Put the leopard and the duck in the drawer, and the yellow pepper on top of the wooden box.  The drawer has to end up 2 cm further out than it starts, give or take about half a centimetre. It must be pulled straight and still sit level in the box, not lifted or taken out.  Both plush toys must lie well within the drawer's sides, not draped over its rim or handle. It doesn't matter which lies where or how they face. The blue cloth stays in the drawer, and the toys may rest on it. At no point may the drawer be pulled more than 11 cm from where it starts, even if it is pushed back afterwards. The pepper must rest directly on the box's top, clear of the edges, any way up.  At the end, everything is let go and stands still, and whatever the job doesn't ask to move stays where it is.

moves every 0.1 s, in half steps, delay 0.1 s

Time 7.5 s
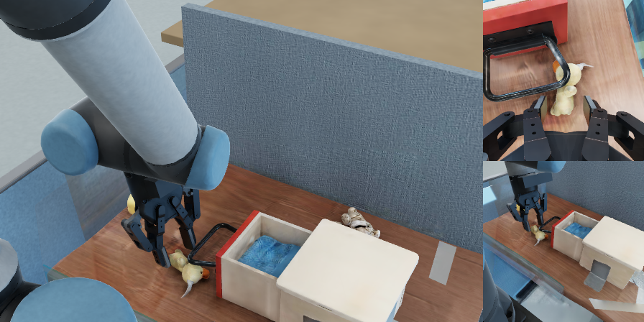C536 R476671423523595480432500426044

R504514496498500500460
R502508498498500500460
R502506498
R502504498500500500468
R502502500500500500483
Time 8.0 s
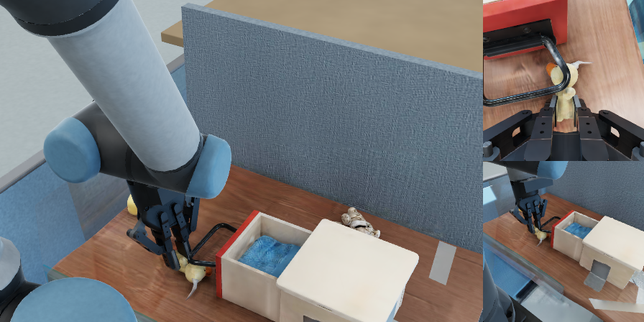C536 R477674422523595479432500426016

R500502500500500500485
R500500500500500500485
R500500500500500500485
R490500491
R481500485
R467498474
R456496468
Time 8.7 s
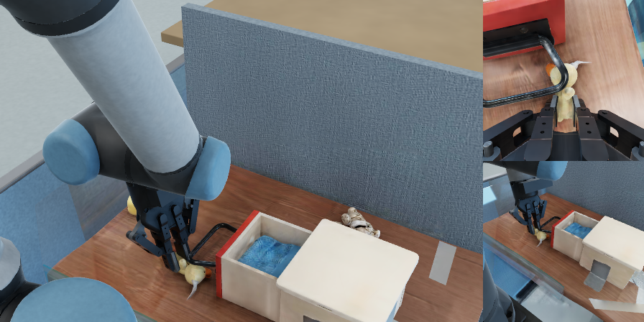C536 R476674421523595479432500427015

R454470463
R454446463
R481398473500498500490
R507358482
R550338495500494500490
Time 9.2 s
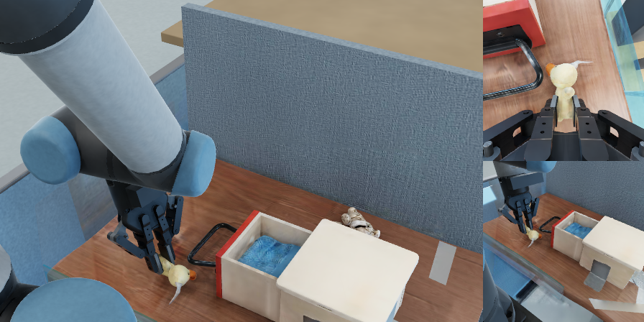C536 R471668416523595479432500426015

R586328501500492500490
R630354507500490500490
R664382509500490500490
R686428512500490500490
R698466513500490500490
